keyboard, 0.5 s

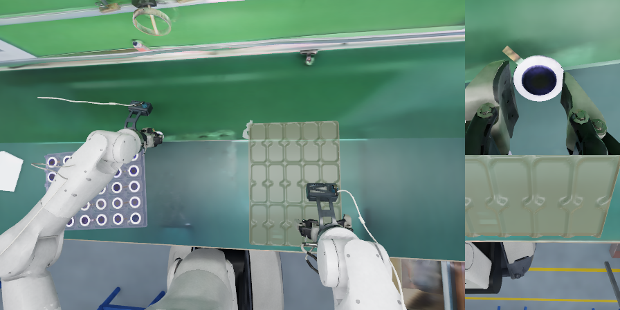R 139 679 -144, 0 100 8, 100 0 0, 125. L -391 790 119, 3 97 25, 99 1 -14, 36. Camera 835, -15 99 6, 99 15 0

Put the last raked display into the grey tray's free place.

R> z2 L> a68 r9 s21 q15 x10
